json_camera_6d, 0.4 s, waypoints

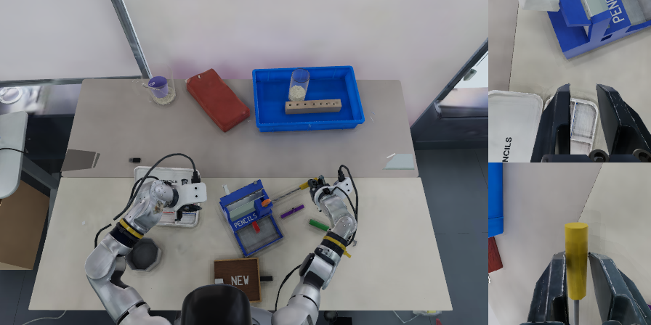R 209 67 1061, -19 -32 93, 32 87 37, 16. L -120 114 934, 52 23 82, 11 94 -33, 19. Camera 1039, 0 -42 -91
{"right": {"position": [0.209, 0.067, 1.061], "rotation": [0.927, -0.369, 0.062, 0.322, 0.871, 0.370], "gripper": 0.016}, "left": {"position": [-0.120, 0.114, 0.934], "rotation": [0.846, -0.258, -0.467, 0.107, 0.939, -0.326], "gripper": 0.019}}

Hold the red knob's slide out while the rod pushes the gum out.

{"right": {"position": [0.209, 0.067, 1.061], "rotation": [0.928, -0.369, 0.061, 0.322, 0.872, 0.370], "gripper": 0.000}, "left": {"position": [-0.001, 0.142, 0.902], "rotation": [0.786, -0.327, -0.524, 0.122, 0.914, -0.388], "gripper": 0.019}}
